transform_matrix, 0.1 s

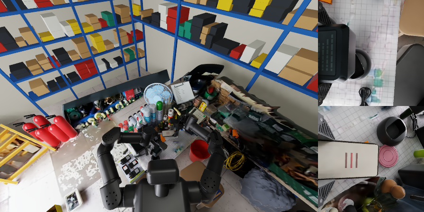R 558 -157 77, -5 38 -92, 100 2 -5, 73. L 377 24 107, -1 0 -100, -66 75 1, 84. Camera -104 25 1255, 66 -4 -75, -6 -100 0
right matrix: -0.004 0.999 -0.053 0.558 0.924 0.024 0.383 -0.157 0.384 -0.047 -0.922 0.077; gripper: 0.073
left matrix: -0.753 -0.657 -0.015 0.377 -0.658 0.753 -0.002 0.024 0.012 0.008 -1.000 0.107; gripper: 0.084

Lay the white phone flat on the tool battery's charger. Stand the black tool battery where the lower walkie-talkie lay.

right matrix: -0.006 0.999 -0.052 0.558 0.924 0.025 0.383 -0.157 0.383 -0.046 -0.922 0.077; gripper: 0.032
left matrix: -0.748 -0.664 -0.022 0.365 -0.664 0.748 -0.009 -0.013 0.022 0.008 -1.000 0.103; gripper: 0.043
